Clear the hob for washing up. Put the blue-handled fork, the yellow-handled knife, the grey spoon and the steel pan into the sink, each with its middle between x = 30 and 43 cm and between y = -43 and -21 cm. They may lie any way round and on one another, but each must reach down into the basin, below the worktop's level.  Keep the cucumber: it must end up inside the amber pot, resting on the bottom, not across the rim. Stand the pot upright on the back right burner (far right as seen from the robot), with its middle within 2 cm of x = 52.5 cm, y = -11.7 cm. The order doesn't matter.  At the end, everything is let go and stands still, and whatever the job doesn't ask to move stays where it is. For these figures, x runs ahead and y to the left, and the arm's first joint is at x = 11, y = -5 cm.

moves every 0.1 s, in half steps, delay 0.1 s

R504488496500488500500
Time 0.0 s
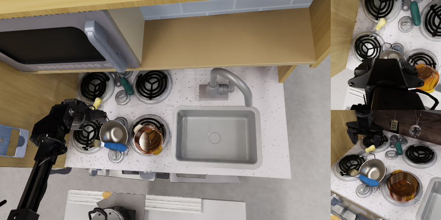C572 R429639282487599510404490473056

R505478485497478501500
R512496477500456500492
R518518469503438499492
R520546461500432500488
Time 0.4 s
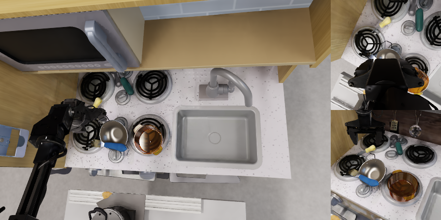C572 R431637280487599509415494447051

R520564456499428502492
R519566458500434504494
R517566457498440504500
R515558463496452503500
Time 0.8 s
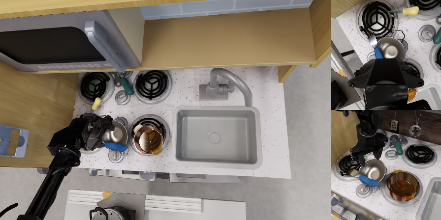C572 R435648273485599503456496410041

R510546467496462503500
R505532476498474504500
R501524480497484505500
R499516488496494503500
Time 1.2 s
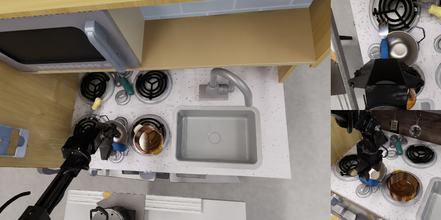C572 R438655268485599499481496402040

R498510490
R497506492
R496504494
R496504494
R497504492
R498504495
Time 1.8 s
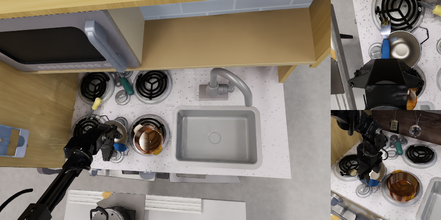C572 R438657267484599498485496401040

hold
hold
hold
hold
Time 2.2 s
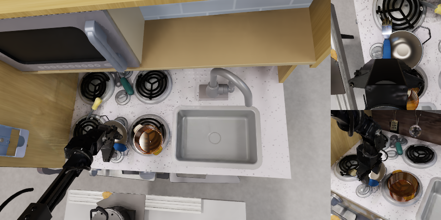C572 R438657267484599497485495401040

R500512500
R500522500
R500530496
R499532497
R499526497
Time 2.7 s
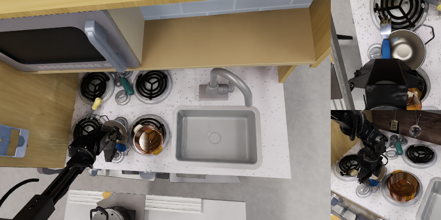C572 R438661267484599498483496401040

R500520496
R499510497499498502460
R501504498499498502460
R502500501500500500476
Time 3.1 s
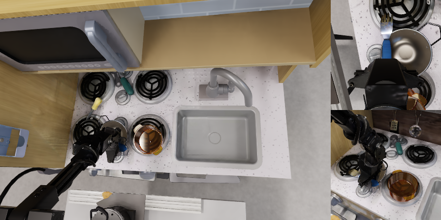C572 R437665267483599497484495401025

R500500500500500500477
R500500500500500500477
R500500500500500500477
R500476504
R503452508
R502448510504500500490
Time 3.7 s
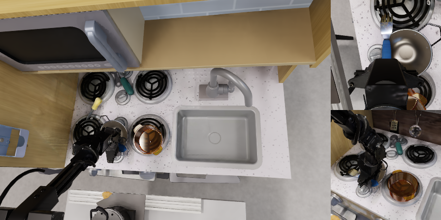C572 R437664266483598496484493402024

R503452513507500499490
R504472506
R502488505
R501494503
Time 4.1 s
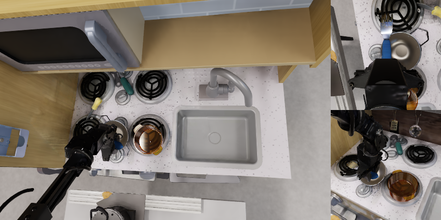C572 R437657268482598499484496401024

R501494503
R502496501
R502496501
R501496503
hold
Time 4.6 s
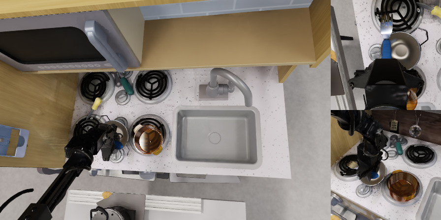C572 R438657268483598499484496401024

hold
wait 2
R515488501499512497490
R533476501498524495490
R565462504499546493490
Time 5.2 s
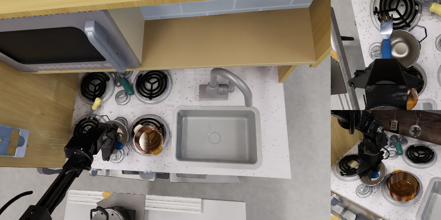C572 R440655268484599498478495403024

R590456508500564491490
R612464510501578489490
R621476505500586491490
R623494500502588492490
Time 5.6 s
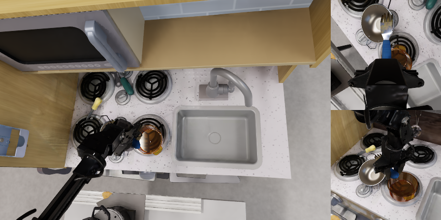C572 R458647269491600504435497424024

R623510500502588492490
R623526497503588495490
R623536500506588496490
R621550496507586499490
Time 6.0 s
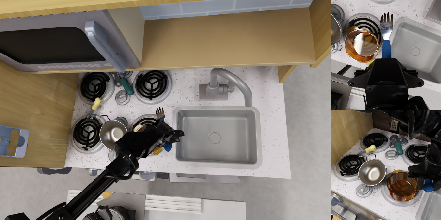C572 R482648269499600509402501478024

R616560496508582497490
R601582495509572500490
R589598498509562500490
R564608494505548503490
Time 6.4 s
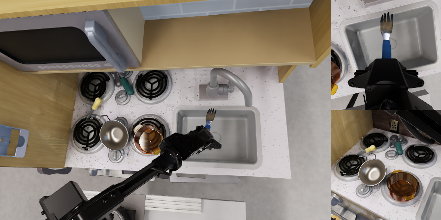C572 R505661269509599513406504533024

R543610495504532504490
R527596496503524504490
R520582497501518503490
R513558497504512502490
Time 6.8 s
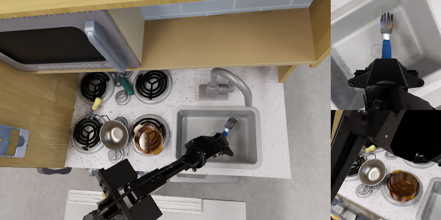C572 R513680269511598514415502553024

R508540497502510501490
R506520496500504500514
R504508500501500498514
R503504499501500498511
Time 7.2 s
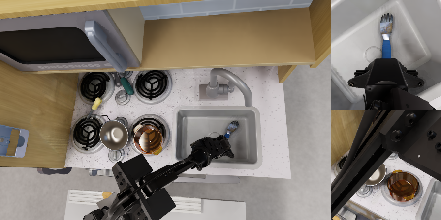C572 R515686269511598515418500557030

R503504499
R503504499
R503504499
R500504500
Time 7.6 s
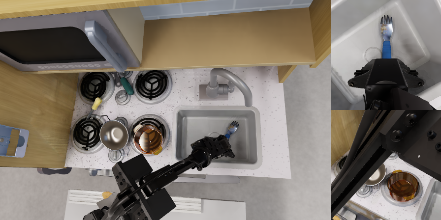C572 R515686269511598515418501557036

hold
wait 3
R497482501
R494462504502498501500
R469440518503484504500
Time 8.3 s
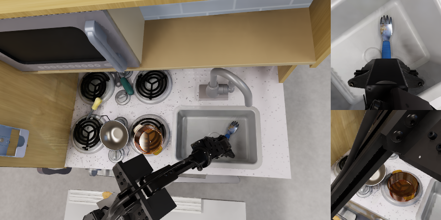C572 R516685269513598516418501557036

R444422530502472505500
R417430543504460506500
R395440561508450506500
R382452564510446507500
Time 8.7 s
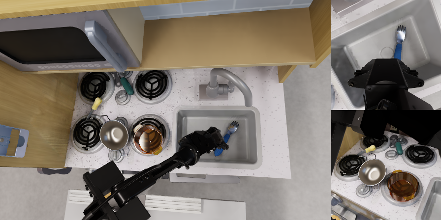C572 R506671275507598521409498541036

R381456563510444507500
R380458560510444507500
R381460558511444505500
R379466562514446503500
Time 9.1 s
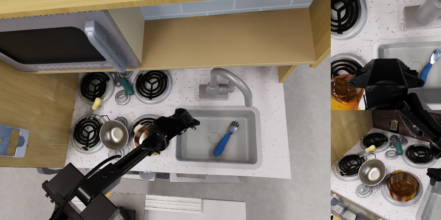C572 R485663288495596528400493505036

R378470564516448504500
R379482566514450503500
R382492570514452503500
R393502569515458501500
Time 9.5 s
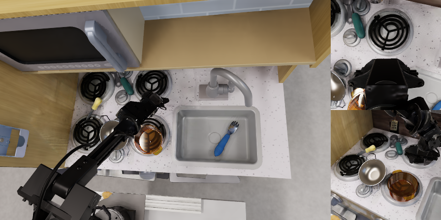C572 R463658301483592535404493471036

R403516563511466501500
R421520554509474500500
R438522547507478499500
R455520531503484499500
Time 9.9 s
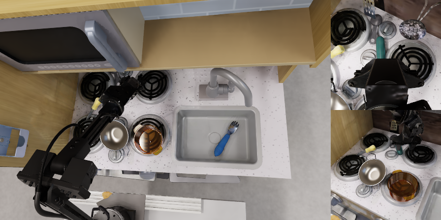C572 R447660314474589537413495452036

R468514520502490501500
R478508509502494501500
R487502503
R491500500
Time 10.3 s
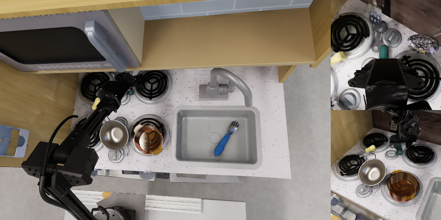C572 R443663317473589537415496448036

R491500500
R491500500
R491500500
R491500500
R496500500
hold
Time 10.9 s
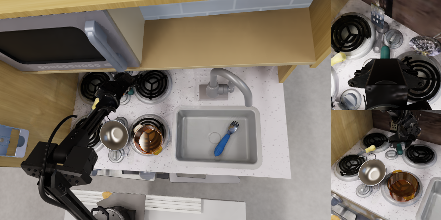C572 R442663317472589537416496447036

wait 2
R491508509
R486516518
R482524518
R484530514
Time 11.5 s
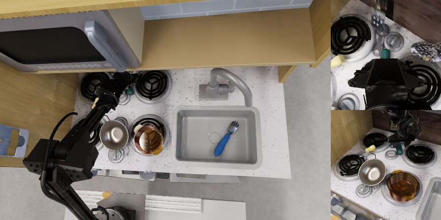C572 R440665320472588538416497445036

R488526510
R492524507
R496512504497500501464
R499504502500500500464
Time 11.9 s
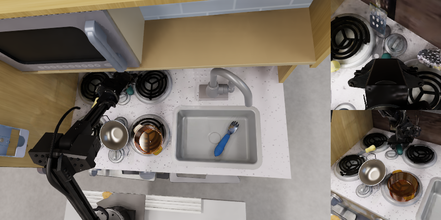C572 R438669322472588537416496446030

R501500498500500500477
R501500498498502499477
R501500498500502500477
R509480487497500501490
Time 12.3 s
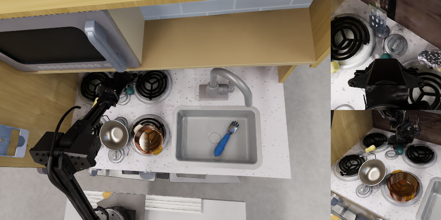C572 R438669322472588537416496446024

R519462476
R524458474
R523468472497502501490
R521484481
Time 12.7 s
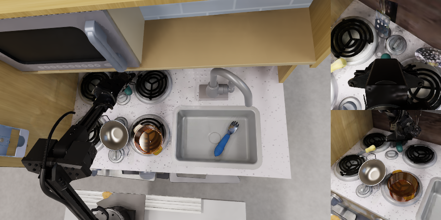C572 R439664319472588538417497445024

R513494491
R507498495
R507498495
R505498494
R507498495
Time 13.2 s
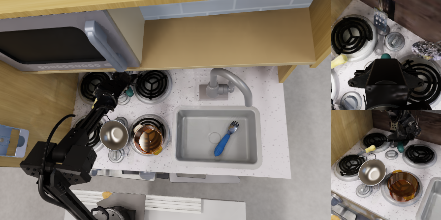C572 R440663318472588538416496446024

R506500496
R504500497
hold
hold
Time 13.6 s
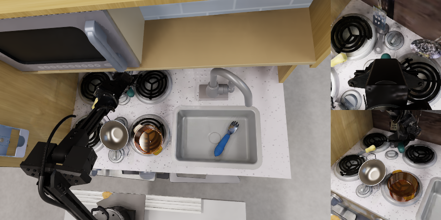C572 R441662318472589537416496446024

hold
R507492481
R513484466
R526468439498506499490
R538460421495510497490
R548458405492516494490
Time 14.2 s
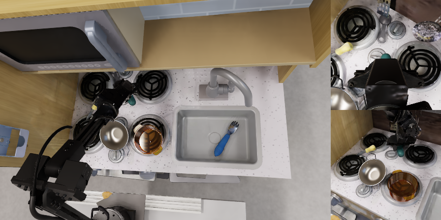C572 R444659308473590535415495448024

R556460398487524491490
R558470399481530488490
R560476405481534484490
R548500423485530486490
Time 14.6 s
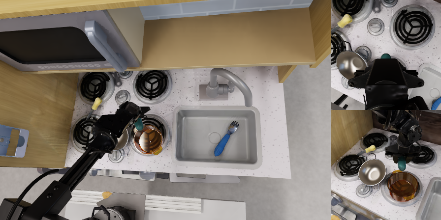C572 R455653287486595527407497463024

R537520440488526489490
R522540466494516495490
R510552489500508496490
R504548497
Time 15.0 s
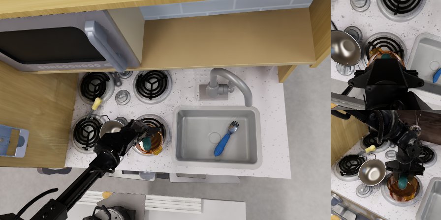C572 R462657276496598520403501477024

R499538497
R499520502501500503514
R497508501501500503510
R499504502500500500507
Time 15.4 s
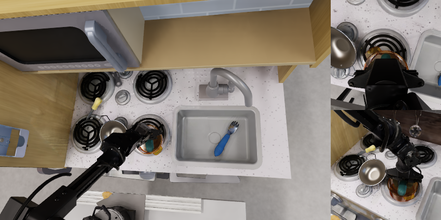C572 R462663275496598519403500477029

R501504503
hold
hold
hold
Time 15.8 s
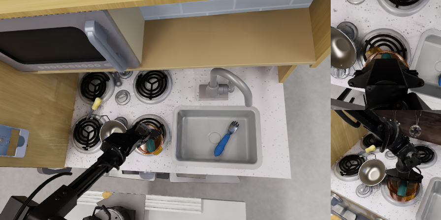C572 R462663275495598519403500478033

hold
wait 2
R500480500
R500462500503498499500
R491454513507478495500
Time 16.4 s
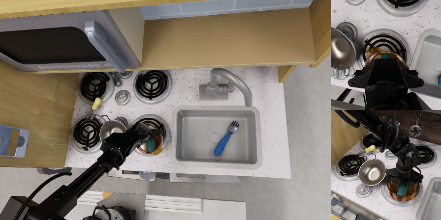C572 R462662275496598520403500477033

R484454528510458489500
R476462539515434483500
R461470545517418480500
R456480547519414476500
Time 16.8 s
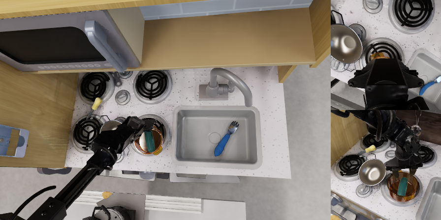C572 R459655280497597525416511447033

R456486547520414474500
R456490547519416471505
R456494547518416469505
R454498546517416466505
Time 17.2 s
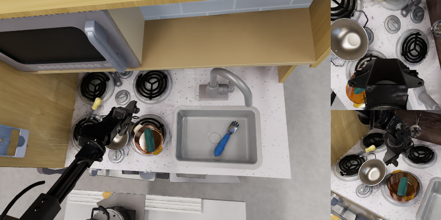C572 R452652290497593536467533412036

R453502548517418466500
R452504550516420463500
R452506550517420462500
R451510556517420457500
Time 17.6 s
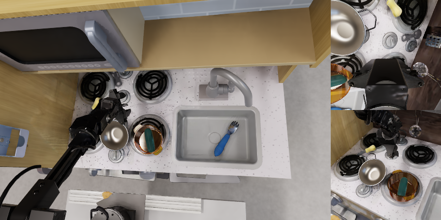C572 R444652300497589546531544416039

R452514559517424457500
R450520564516422454500
R450524571515424452500
R450530576515430454505
